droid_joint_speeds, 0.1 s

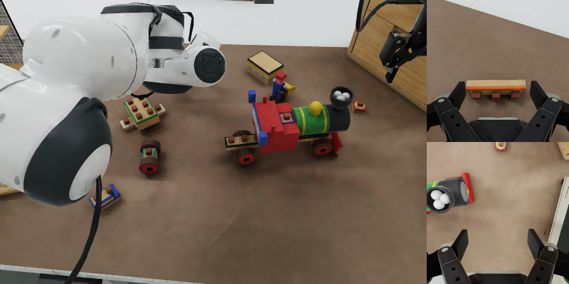R joints -44 -11 46 -113 5 105 0, 519 -322 251, 0 -1 -100, 5 -100 1, 80. L joints -45 37 26 -99 62 154 -105, 754 191 57, 69 35 -63, 45 -89 -1, 88. Camera -7 -2 703, 61 9 -79, 9 -100 -4

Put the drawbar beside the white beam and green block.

[0.00, 0.00, 0.00, 0.00, 0.00, 0.00, 0.00, 0.09, -0.02, 0.13, 0.03, 0.02, 0.06, 0.07, -0.15, 0.00]
